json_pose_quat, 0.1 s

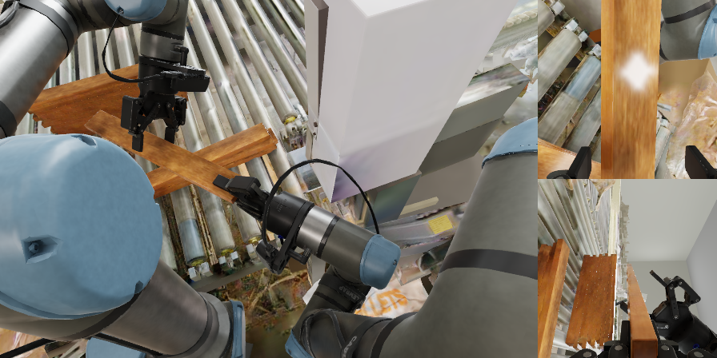R 297 211 242, 25 97 0, 1 0 100, 17. L 349 382 247, -68 12 -72, -70 18 69, 81. Camera 67 -10 743, 45 24 -86, 27 -96 -13
{"right": {"position": [0.297, 0.211, 0.242], "rotation": [0.086, 0.093, 0.702, 0.701], "gripper": 0.017}, "left": {"position": [0.349, 0.382, 0.247], "rotation": [0.248, 0.577, -0.727, -0.276], "gripper": 0.081}}

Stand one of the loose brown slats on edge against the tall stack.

{"right": {"rotation": [0.152, 0.027, 0.707, 0.690], "gripper": 0.000}, "left": {"position": [0.350, 0.379, 0.247], "rotation": [0.259, 0.566, -0.721, -0.304]}}
